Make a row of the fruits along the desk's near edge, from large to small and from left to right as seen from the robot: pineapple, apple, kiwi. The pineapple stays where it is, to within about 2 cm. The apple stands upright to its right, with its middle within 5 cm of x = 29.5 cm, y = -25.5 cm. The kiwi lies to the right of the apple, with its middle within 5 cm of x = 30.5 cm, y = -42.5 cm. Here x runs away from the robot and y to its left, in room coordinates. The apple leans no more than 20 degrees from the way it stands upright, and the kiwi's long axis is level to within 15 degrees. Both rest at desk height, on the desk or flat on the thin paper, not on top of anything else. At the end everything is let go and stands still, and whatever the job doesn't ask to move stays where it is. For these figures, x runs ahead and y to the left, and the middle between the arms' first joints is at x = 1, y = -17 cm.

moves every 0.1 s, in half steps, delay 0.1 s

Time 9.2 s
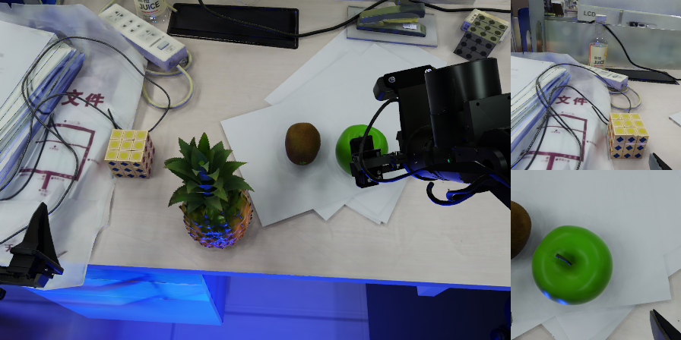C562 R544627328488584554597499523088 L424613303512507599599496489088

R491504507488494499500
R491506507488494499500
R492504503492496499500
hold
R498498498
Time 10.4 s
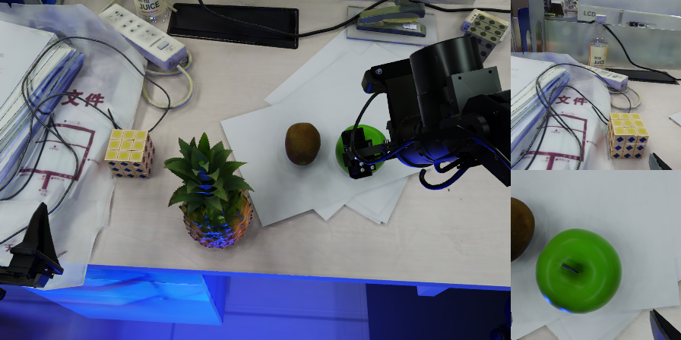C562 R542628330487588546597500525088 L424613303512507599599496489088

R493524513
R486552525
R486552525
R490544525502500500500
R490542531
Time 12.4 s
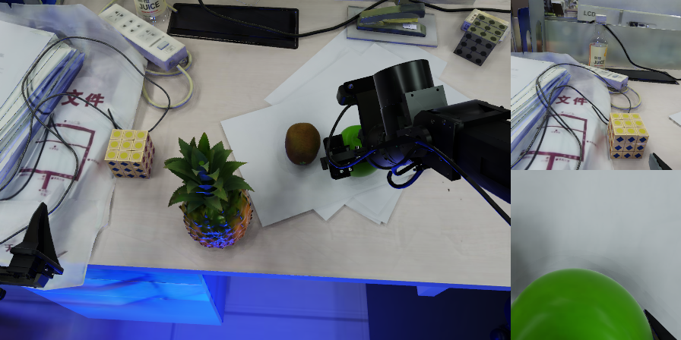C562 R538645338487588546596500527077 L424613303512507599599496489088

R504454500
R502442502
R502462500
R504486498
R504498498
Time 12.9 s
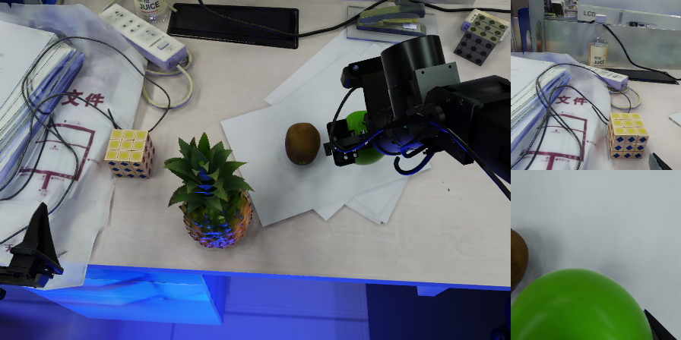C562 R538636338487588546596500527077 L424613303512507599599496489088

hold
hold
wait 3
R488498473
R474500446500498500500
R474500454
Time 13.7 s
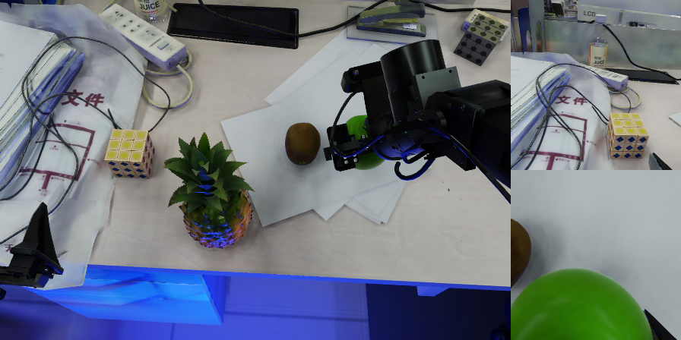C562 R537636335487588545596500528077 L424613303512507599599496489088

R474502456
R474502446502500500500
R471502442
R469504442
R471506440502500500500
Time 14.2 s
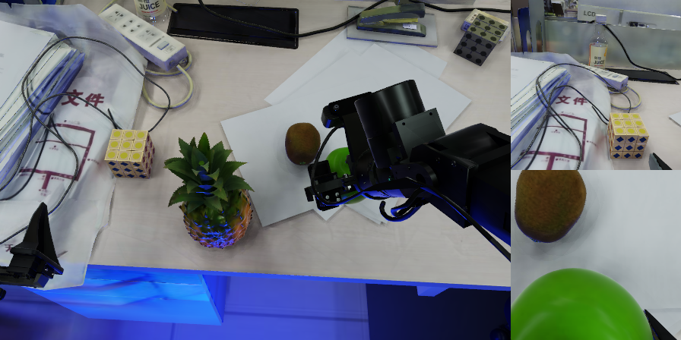C562 R529636320485588545595501530077 L424613303512507599599496489088

R472506444
R479516458
R486526469
R490528477
R491520483
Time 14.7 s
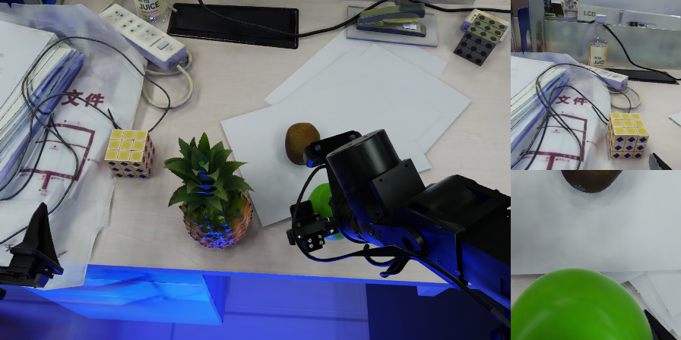C562 R524640309485588544595501531077 L424613303512507599599496489088

R495512490
R498514496
R500516500
R500518500
R500520498
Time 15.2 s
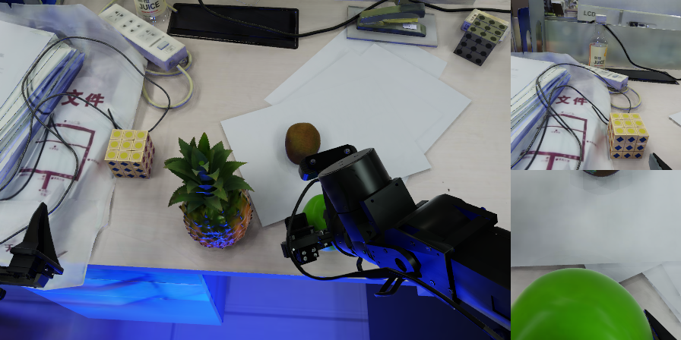C562 R523643307484588546595501531077 L424613303512507599599496489088

R500520498
R500520498
R502516500500500498514
R502510500500500498511
R502506500500500498507
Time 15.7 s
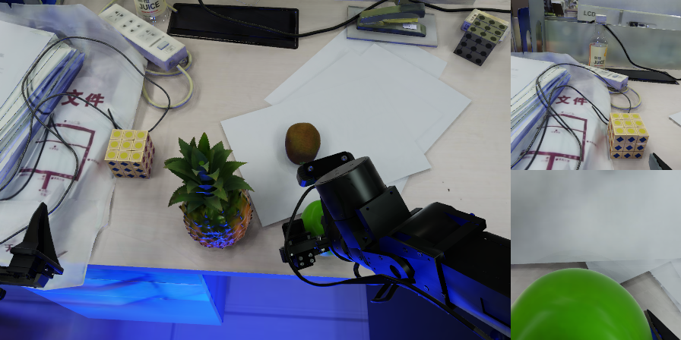C562 R522646307485588545595501531083 L424613303512507599599496489088

R502506500
R502506498
R504506498
R504506500
R504506500
R502506498
R502506498
R504506500
R504506500
R504506498
R502506498
R502506500
R504506500
R504506500
R504506498
R502506498
R502506500
R504506500
R504506500
R502506498
R502506498
R504506500
R504506500
R504506498
R502506498
R504506500
R504506500
R504506500
R502470498
R502434498
R509408509498504500500
R515410517494506500500
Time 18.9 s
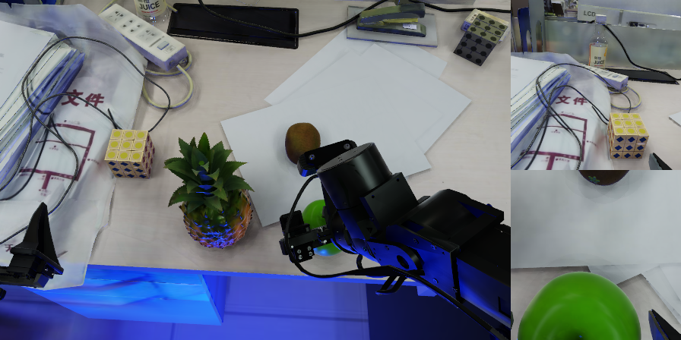C562 R522637308484587546595501531087 L424613303512507599599496489088

R529446532484512503500
R534478546479516508500
R531502542479514508500
R524508544481514508500
R522512556481516510500
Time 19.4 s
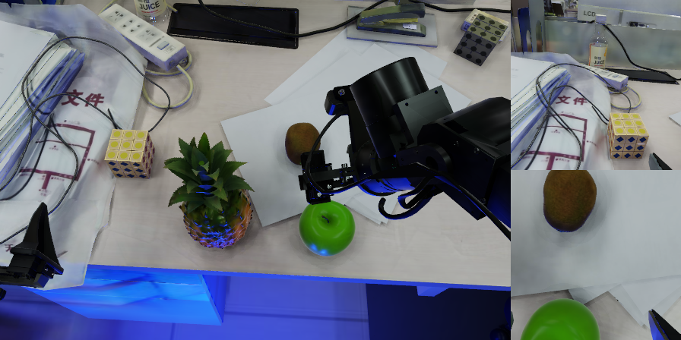C562 R528626319485591540598508519087 L424613303512507599599496489088

R518514553483516509500
R498514550481518510500
R478512548481518512500
R469516541481516512500
R483512519487510507500
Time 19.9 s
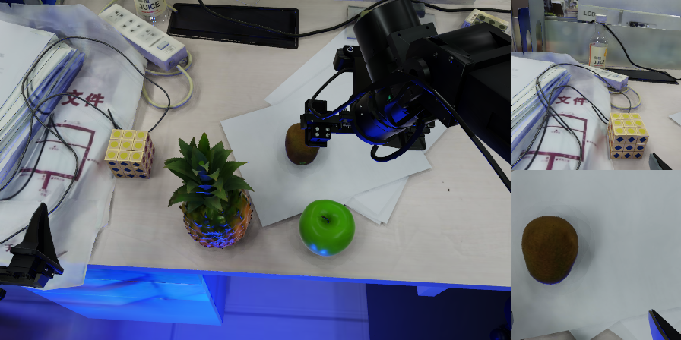C562 R528628334483594529598517502087 L424613303512507599599496489088

R481508508488508505500
R474506506490508505500
R473508508490508505500
R476508504490506505500
R482508503492506503500
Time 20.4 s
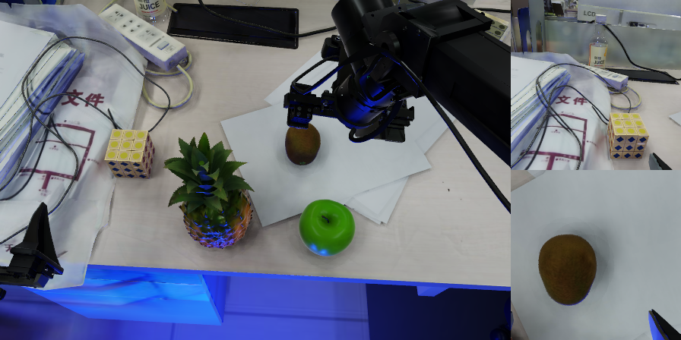C562 R523629338482595526598520496087 L424613303512507599599496489088

R484508501492504503500
R484506501492504503500
R484506501492504503500
R484506501494504502500
R490506497
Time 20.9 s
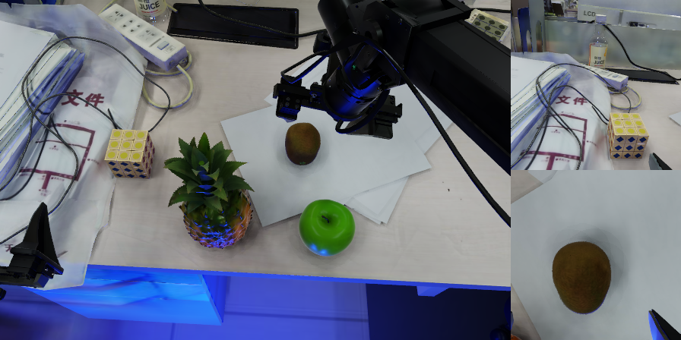C562 R520630340481595523597522491087 L424613303512507599599496489088

R496506494
R498504494
R498504496
R498504496
R498504494
R498504494
R498504494
R498504494
R498504494
R498504494
R498504496
R500504498
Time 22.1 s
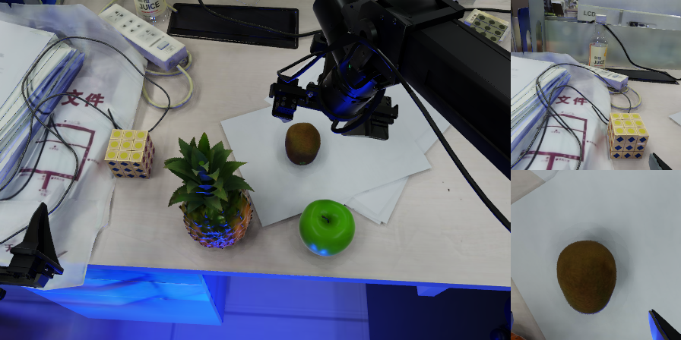C562 R519630339481596522597522490087 L424613303512507599599496489088

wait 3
R494532502500490498500
R489560507502480496500
R489552507504482496500
R487538511506486498495
R487534517506490500495
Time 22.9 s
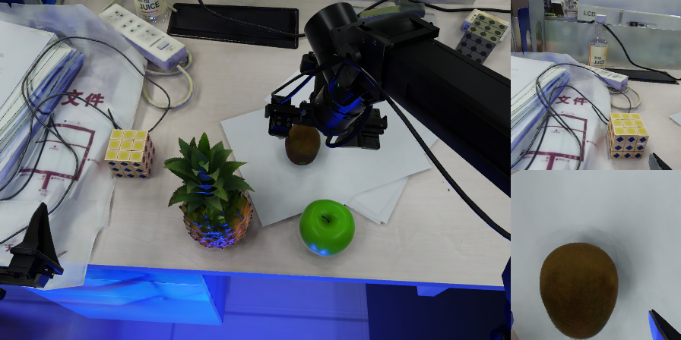C562 R517639339481596520598520498086 L424613303512507599599496489088

R491538515504494500494
R493532511502496500494
R493520511504498500494
R493516509504498500495
R496508506502498500494
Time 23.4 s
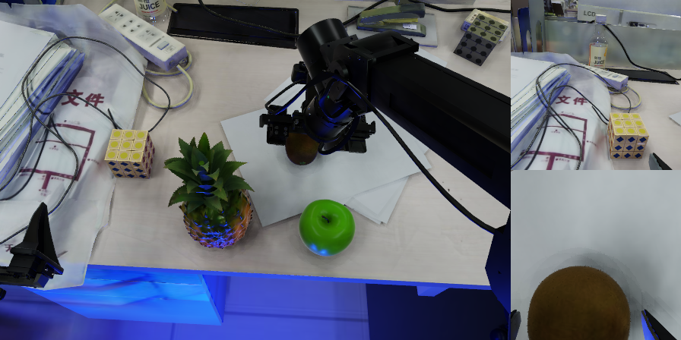C562 R516647341480596521598520501076 L424613303512507599599496489088

R500502506502500500494
R500500504502500500494
R500498504502500500494
R500498504502500500494
R500498504502500500494
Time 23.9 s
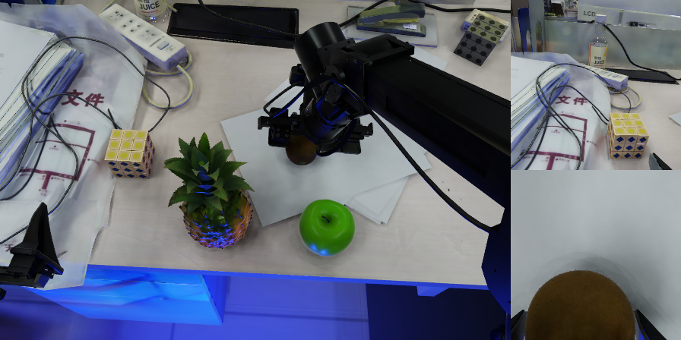C562 R515647341480596520598520501066 L424613303512507599599496489088

R502498504502500500494
R500498504502500500494
R500498504502500500494
R502498504502500500494
R502498504502500498494
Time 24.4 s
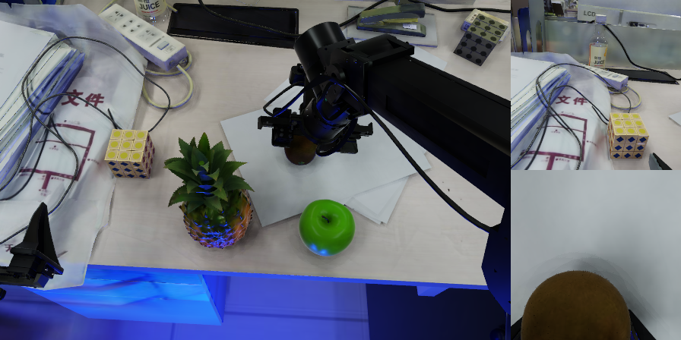C562 R515647342480596521598520501056 L424613303512507599599496489088

R502498502502500498494
R502498502502500500495
R500498502502498500495
R500482502502500500507
R502468504
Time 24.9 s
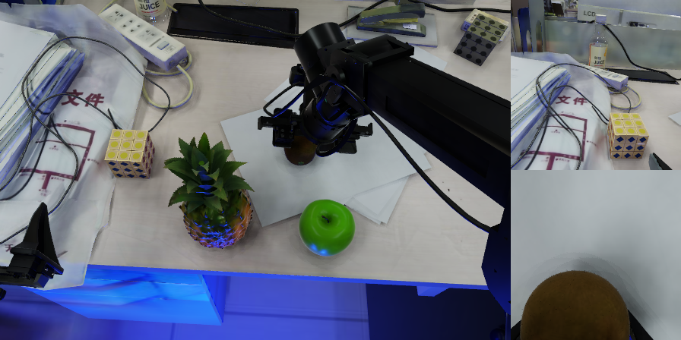C562 R515647342480596521598520501055 L424613303512507599599496489088

R502450502
R502440502
R502456500
R502478498
R502492498
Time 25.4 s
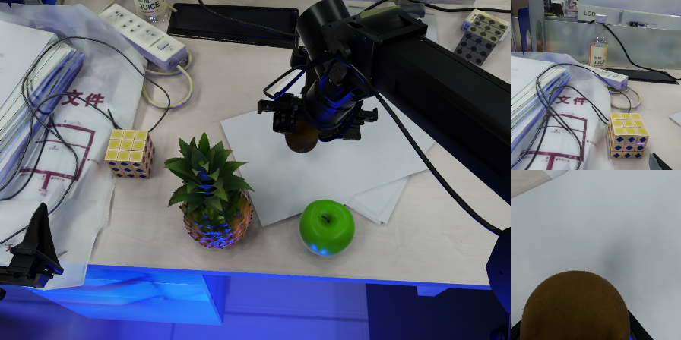C562 R515639342480596521598520501055 L424613303512507599599496489088

R502494500
R500492502
R500492502
R500492502
R500494502
R500494502
R500492502
R500494502
R500494502
R500494500
R500494500
R500494502
R500492502
R502492502
R502494502
R502492502
R502492502
R502494502
R502494502
R500492502
R500492502
R502494502
R525494482
R547494464
R542490471
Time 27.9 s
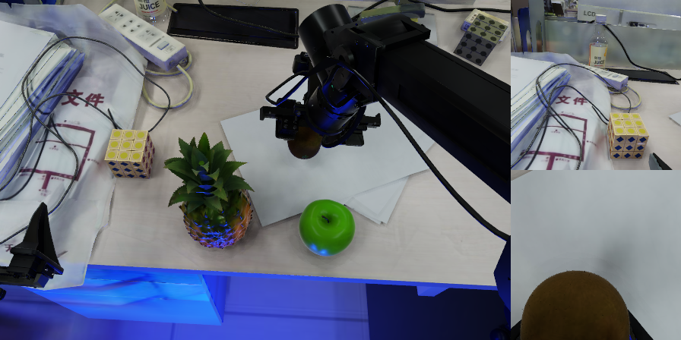C562 R519640337481596519598519501055 L424613303512507599599496489088

R544488476
R549492466
R551492460
R553490462
R555494460
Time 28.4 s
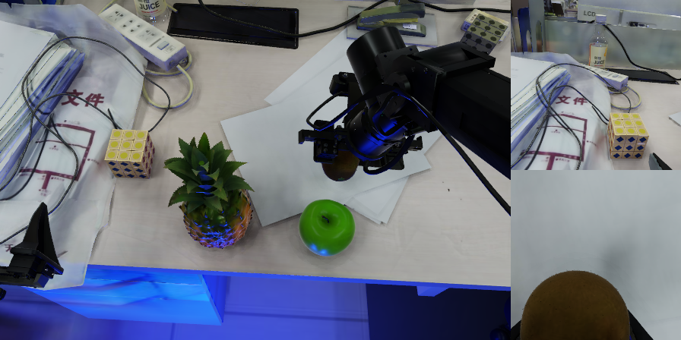C562 R530639329481596520598519500055 L424613303512507599599496489088

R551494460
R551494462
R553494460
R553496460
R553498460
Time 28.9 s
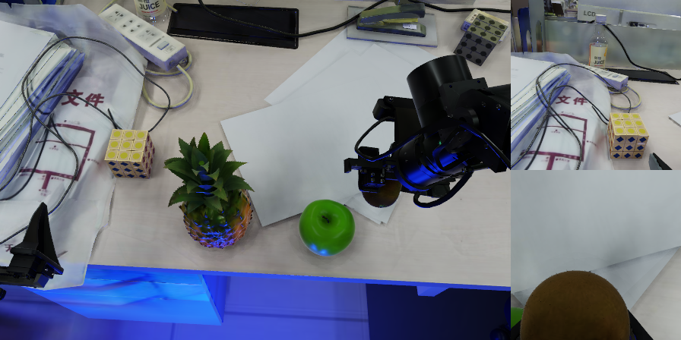C562 R543639318481596521598520500054 L424613303512507599599496489088

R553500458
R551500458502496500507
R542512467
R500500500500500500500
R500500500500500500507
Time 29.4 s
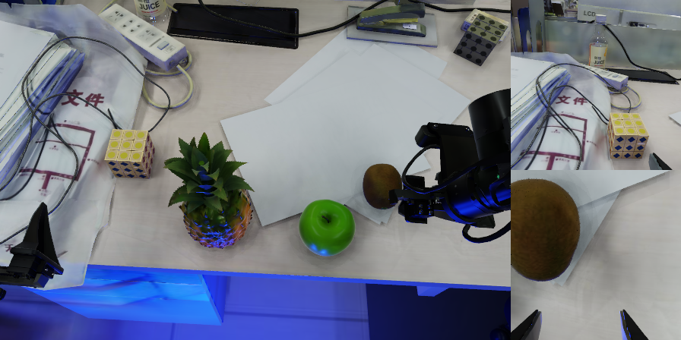C562 R555640309481596521598520500050 L424613303512507599599496489088

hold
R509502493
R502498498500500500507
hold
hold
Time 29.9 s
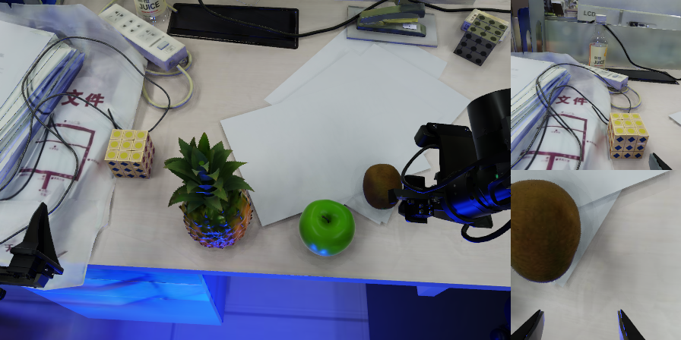C562 R554640309480596521598520500046 L424613303512507599599496489088

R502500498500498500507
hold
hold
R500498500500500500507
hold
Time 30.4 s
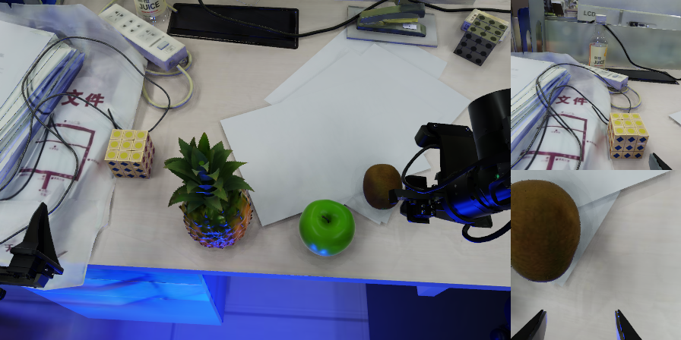C562 R555640309480596521598520501043 L424613303512507599599496489088

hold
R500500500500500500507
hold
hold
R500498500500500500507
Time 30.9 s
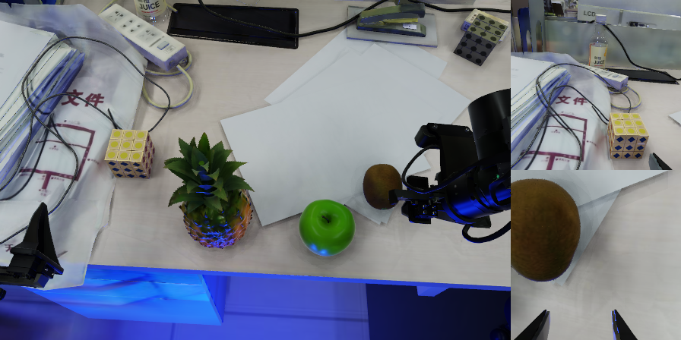C562 R555640309480596521598520500040 L424613303512507599599496489088

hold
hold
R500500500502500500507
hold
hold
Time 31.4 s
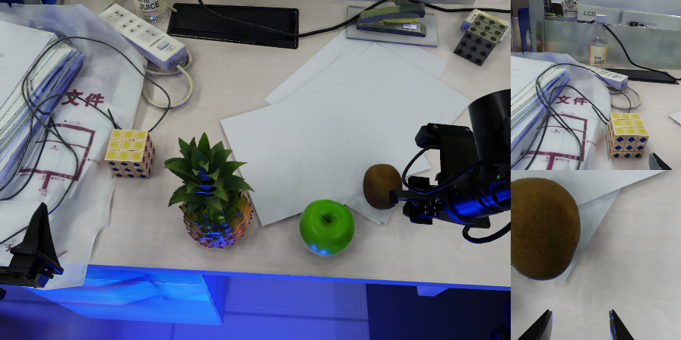C562 R555640309480596521598520500036 L424613303512507599599496489088

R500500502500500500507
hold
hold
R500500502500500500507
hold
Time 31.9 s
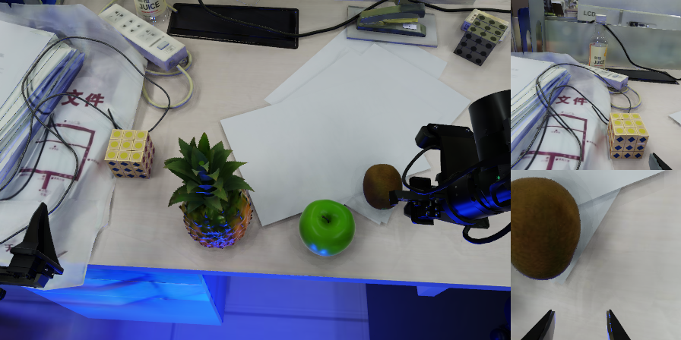C562 R555640309480596521598520501032 L424613303512507599599496489088

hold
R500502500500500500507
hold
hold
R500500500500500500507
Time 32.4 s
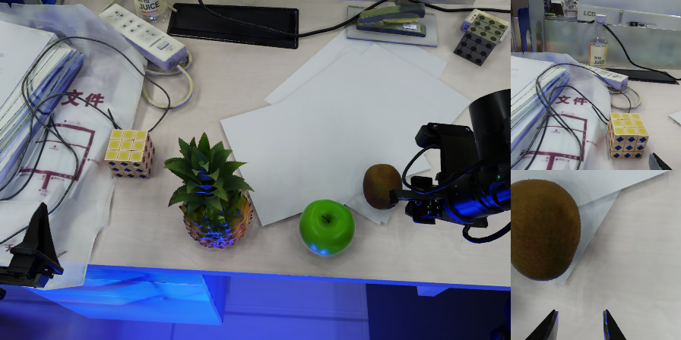C562 R555639309480596521598520501029 L424613303512507599599496489088

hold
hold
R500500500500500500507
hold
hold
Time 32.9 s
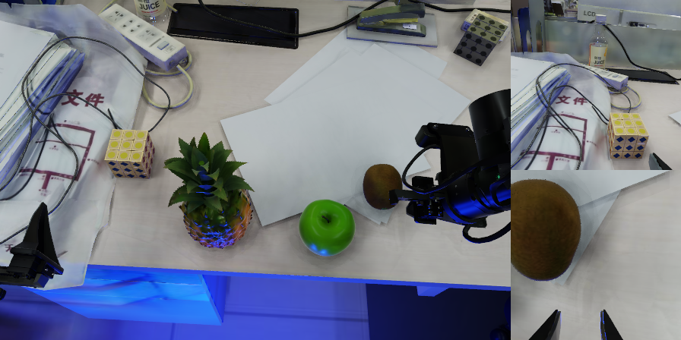C562 R555639309480596521598520501025 L424613303512507599599496489088

R500500500500500500507
hold
hold
R500500500500500500507
hold
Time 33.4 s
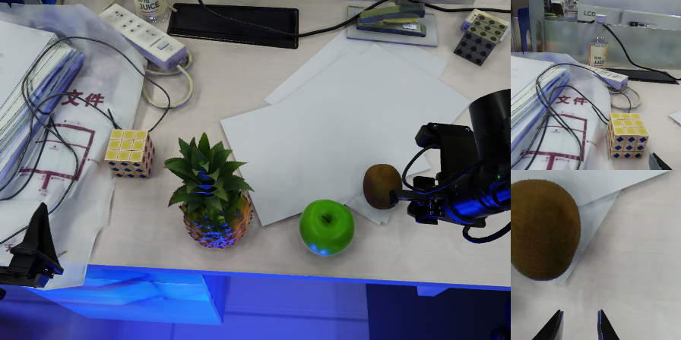C562 R555639309480596521598520501021 L424613303512507599599496489088

hold
R500500500500500500507
hold
hold
R500500500500500500507
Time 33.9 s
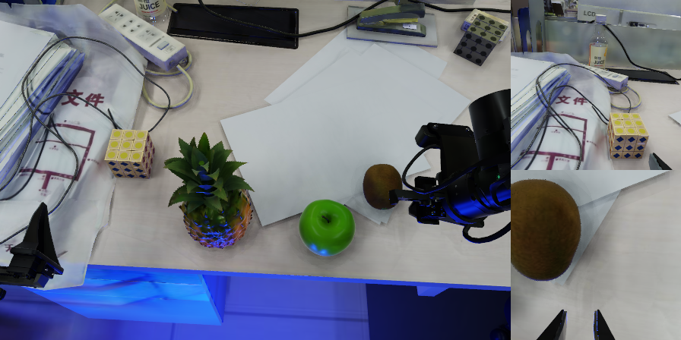C562 R555639309480596521598520501018 L424613303512507599599496489088

hold
hold
R500500500500500500507
hold
hold
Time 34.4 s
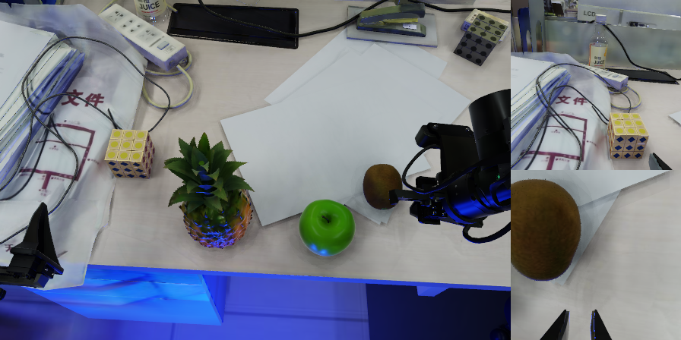C562 R555639309480596521598520501014 L424613303512507599599496489088

R500500500500500500507
hold
hold
R500500500500500500507
hold
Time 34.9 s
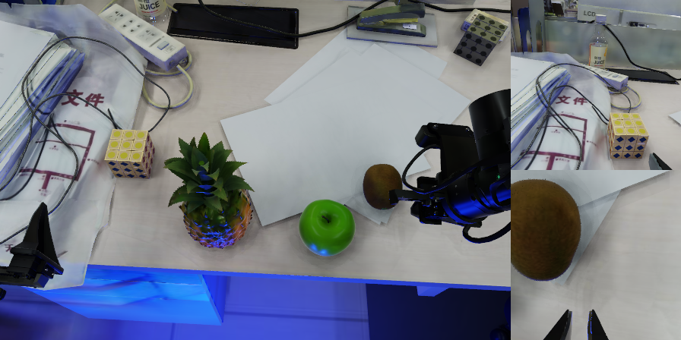C562 R555639309480596521598520501011 L424613303512507599599496489088

hold
R500500500500500500507
hold
hold
R500500500500500500507
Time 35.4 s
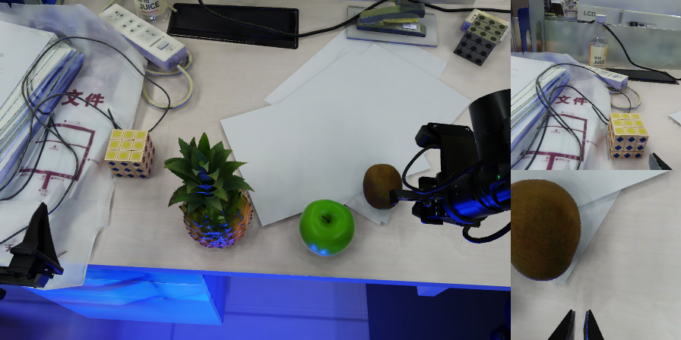C562 R555639309480596521598520501007 L424613303512507599599496489088

hold
hold
R500500500500500500507
hold
hold
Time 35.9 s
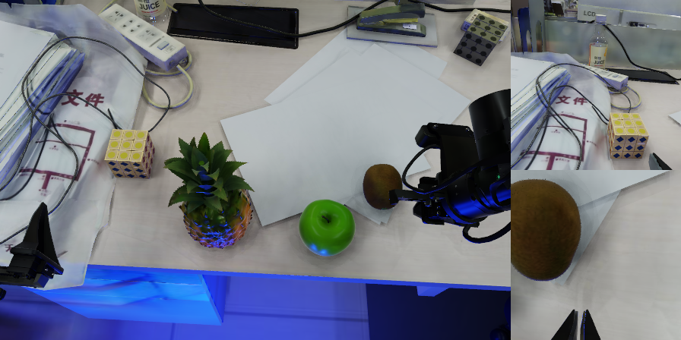C562 R555639309480596521598520501004 L424613303512507599599496489088

R500500500500500500507
hold
hold
R500500500500500500507
hold
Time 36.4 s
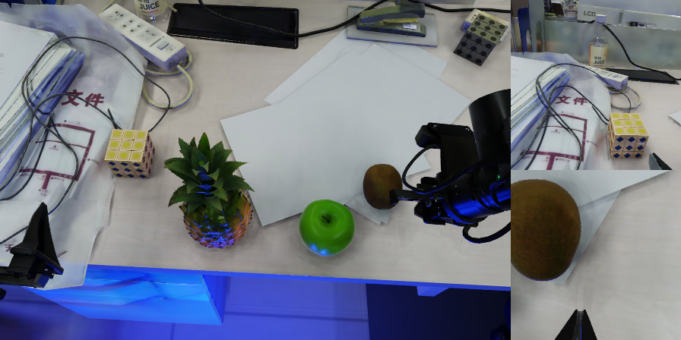C562 R555639309480596521598520501001 L424613303512507599599496489088

hold
hold
R496462506506498500540
R493424511512496499540
R485442519514494499540
R483482519512494497540
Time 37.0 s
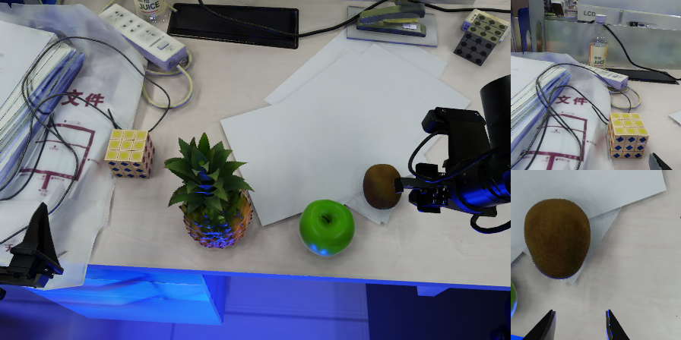C562 R554631311480594526598520502038 L424613303512507599599496489088

R485508519508494497540
R490506521510496497527
R489506519508498497511
R491504515508498497500
R493504515506498498500
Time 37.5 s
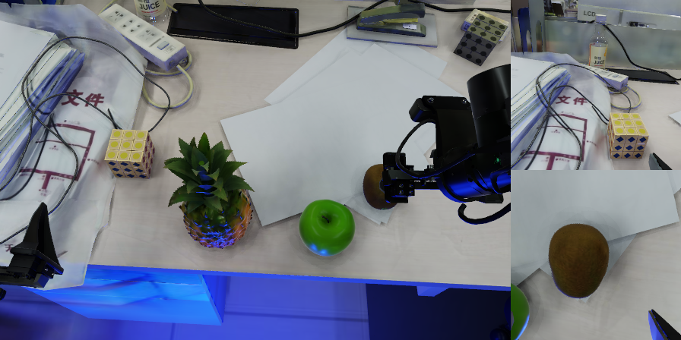C562 R550631316480593532598519508087 L424613303512507599599496489088

R493504515506498500500
R491504517506498500500
R495500512
R498500504
hold
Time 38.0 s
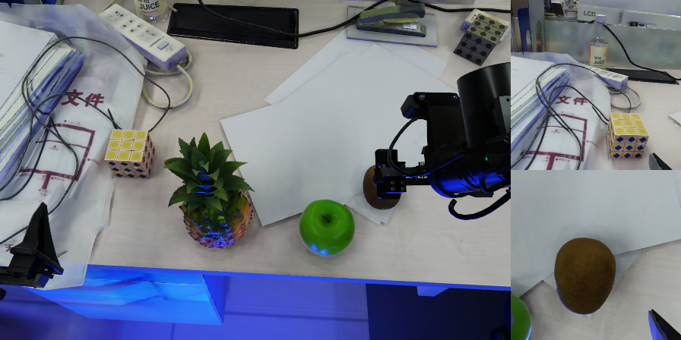C562 R549632318479592534598519510087 L424613303512507599599496489088

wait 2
R493526511502504500500
R485554519502508500500
R487546517500508502500
R491534519502506502495
R492534521504504502495
